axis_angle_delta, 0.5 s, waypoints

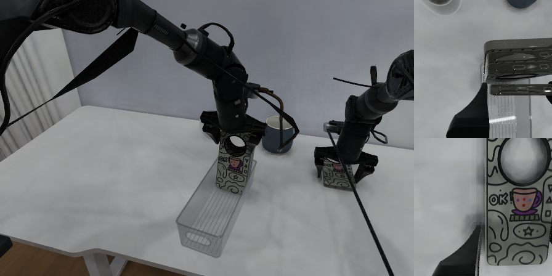R 517 -275 14, 18 1 -98, -1 -100 -1, 86. L 412 -12 142, 37 -7 -93, -17 -99 0, 80. Camera -158 -91 516, 82 21 -54, 25 -97 0

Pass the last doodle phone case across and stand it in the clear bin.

right position: 0.1 -0.1 0.0; rotation: -0.12 0.67 -0.73 0.1; gripper: 6.9
left position: 0.4 0.1 0.2; rotation: -0.45 -0.17 0.88 1.0; gripper: 7.2
